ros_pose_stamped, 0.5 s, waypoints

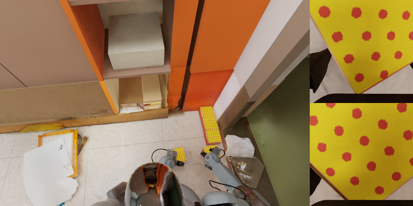R 329 -434 28, 25 -21 -95, -65 -76 0, 92. L 323 -172 29, 18 -32 -93, -36 -90 24, 92. Camera 43 -9 1541, 48 -3 -88, -10 -99 -2
right_pose: {position: {x: 0.3293, y: -0.4336, z: 0.0280}, orientation: {x: 0.924, y: -0.344, z: 0.155, w: 0.057}}
right_gripper: {position: 0.0922}
left_pose: {position: {x: 0.3231, y: -0.1718, z: 0.0292}, orientation: {x: 0.968, y: -0.167, z: 0.117, w: 0.145}}
left_gripper: {position: 0.0922}

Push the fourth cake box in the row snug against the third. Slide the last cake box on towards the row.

right_pose: {position: {x: 0.3427, y: -0.4599, z: 0.0275}, orientation: {x: 0.922, y: -0.351, z: 0.155, w: 0.058}}
left_pose: {position: {x: 0.3082, y: -0.1601, z: 0.0638}, orientation: {x: 0.967, y: -0.165, z: 0.121, w: 0.148}}
